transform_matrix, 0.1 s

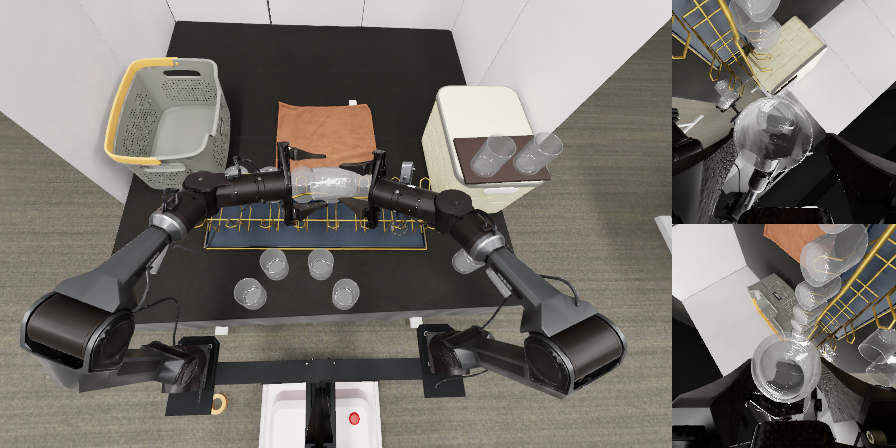R 334 -64 299, 51 78 -36, -61 3 -79, 67. L 328 -7 320, 26 -93 -26, 75 2 66, 92. Camera 0 0 850, 40 -6 -92, -5 -100 4
right matrix: 0.605 -0.611 0.511 0.334 -0.627 0.031 0.778 -0.064 -0.491 -0.791 -0.364 0.299; gripper: 0.067
left matrix: 0.613 0.747 0.258 0.328 0.365 0.022 -0.931 -0.007 -0.701 0.665 -0.259 0.320; gripper: 0.092

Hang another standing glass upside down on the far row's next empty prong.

right matrix: 0.615 -0.597 0.515 0.333 -0.623 0.031 0.781 -0.063 -0.482 -0.802 -0.353 0.305; gripper: 0.056
left matrix: 0.601 0.759 0.250 0.328 0.373 0.011 -0.928 -0.007 -0.707 0.651 -0.276 0.313
